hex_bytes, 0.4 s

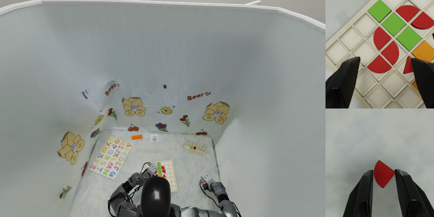R 326 1084 242, -19 93 30, 83 -1 56, 24. L -46 1062 319, 33 80 50, 78 6 -62, 60. Camera 1096, 2 75 66, 100 -2 0

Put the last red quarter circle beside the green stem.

8677D27608307F2754C6E70F7D36F073F96887B438
